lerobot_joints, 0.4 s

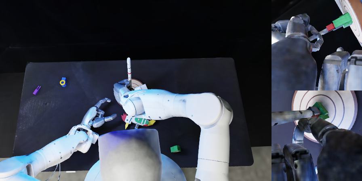R joints 106 -9 -40 88 -128 18 -13, 509 34 116, 65 -29 -71, -41 -91 0, 0, tips -39 -91 193, -39 -95 193, -26 -75 100, -5 -78 94, 13 -85 83. L joints 43 -58 4 96 -44 -36 21, 412 117 76, 30 -92 -26, 89 37 -26, 78, tips -54 54 199, -55 144 199, -25 76 99, -4 79 94, 15 84 84. Camera 67 -8 1231, 36 0 -93, -1 -100 -1
{"right_j1.pos": 106.0, "right_j2.pos": -8.6, "right_j3.pos": -39.5, "right_j4.pos": 87.8, "right_j5.pos": -128.2, "right_j6.pos": 17.6, "right_j7.pos": -12.9, "right_grip.pos": 0, "right_thumb_x.pos": -38.7, "right_thumb_y.pos": -91.2, "right_thumb_z.pos": 193.0, "right_index_x.pos": -39.1, "right_index_y.pos": -95.4, "right_index_z.pos": 193.2, "right_middle_x.pos": -25.7, "right_middle_y.pos": -75.5, "right_middle_z.pos": 100.0, "right_ring_x.pos": -4.7, "right_ring_y.pos": -78.0, "right_ring_z.pos": 93.8, "right_little_x.pos": 13.4, "right_little_y.pos": -84.8, "right_little_z.pos": 83.4, "left_j1.pos": 42.7, "left_j2.pos": -57.7, "left_j3.pos": 3.9, "left_j4.pos": 96.2, "left_j5.pos": -44.3, "left_j6.pos": -36.5, "left_j7.pos": 20.6, "left_grip.pos": 81, "left_thumb_x.pos": -54.1, "left_thumb_y.pos": 53.8, "left_thumb_z.pos": 198.8, "left_index_x.pos": -55.0, "left_index_y.pos": 144.0, "left_index_z.pos": 199.4, "left_middle_x.pos": -24.5, "left_middle_y.pos": 76.5, "left_middle_z.pos": 99.5, "left_ring_x.pos": -4.3, "left_ring_y.pos": 78.6, "left_ring_z.pos": 94.1, "left_little_x.pos": 14.8, "left_little_y.pos": 84.2, "left_little_z.pos": 84.0}

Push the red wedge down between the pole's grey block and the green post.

{"right_j1.pos": 104.9, "right_j2.pos": -8.2, "right_j3.pos": -40.0, "right_j4.pos": 86.9, "right_j5.pos": -128.6, "right_j6.pos": 17.1, "right_j7.pos": -13.3, "right_grip.pos": 0, "right_thumb_x.pos": -38.7, "right_thumb_y.pos": -91.2, "right_thumb_z.pos": 193.0, "right_index_x.pos": -39.1, "right_index_y.pos": -95.4, "right_index_z.pos": 193.2, "right_middle_x.pos": -25.7, "right_middle_y.pos": -75.4, "right_middle_z.pos": 100.1, "right_ring_x.pos": -4.7, "right_ring_y.pos": -78.0, "right_ring_z.pos": 93.8, "right_little_x.pos": 13.4, "right_little_y.pos": -84.9, "right_little_z.pos": 83.4, "left_j1.pos": 42.7, "left_j2.pos": -57.7, "left_j3.pos": 3.9, "left_j4.pos": 96.2, "left_j5.pos": -44.3, "left_j6.pos": -36.5, "left_j7.pos": 20.6, "left_grip.pos": 83, "left_thumb_x.pos": -54.0, "left_thumb_y.pos": 54.4, "left_thumb_z.pos": 198.8, "left_index_x.pos": -54.7, "left_index_y.pos": 143.2, "left_index_z.pos": 199.5, "left_middle_x.pos": -24.6, "left_middle_y.pos": 76.5, "left_middle_z.pos": 99.4, "left_ring_x.pos": -4.3, "left_ring_y.pos": 78.6, "left_ring_z.pos": 94.1, "left_little_x.pos": 14.8, "left_little_y.pos": 84.2, "left_little_z.pos": 84.0}
